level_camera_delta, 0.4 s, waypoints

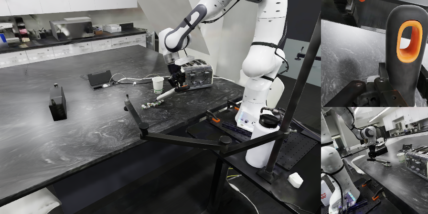R 118 534 1085, 29 92 -27, -68 0 -73, 34. Camera 710, 0 52 86, 100 0 0

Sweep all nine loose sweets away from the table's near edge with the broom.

R452534463512491517466
